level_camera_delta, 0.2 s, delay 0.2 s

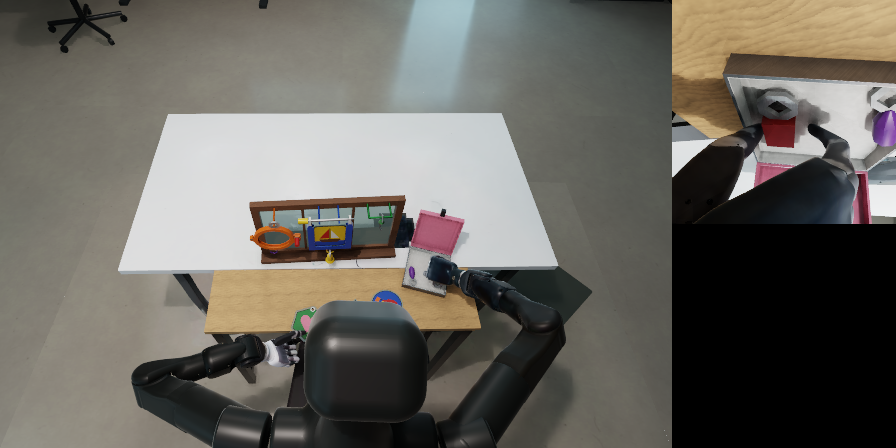R 354 1186 596, 21 85 48, -96 8 27, 40, tips 2 86 169, 1 145 182, -12 97 120, -32 101 120, -51 103 118. L -80 1199 397, 89 0 46, 0 100 0, 28, tips -13 109 156, -14 161 161, 5 116 106, 20 117 104, 41 119 104. Camera 1200, 1 83 56, 100 -1 0

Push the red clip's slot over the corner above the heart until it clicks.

R500499500500500500460t500503499i500493499 L500500500500500500472t500506497i501488497m500500500
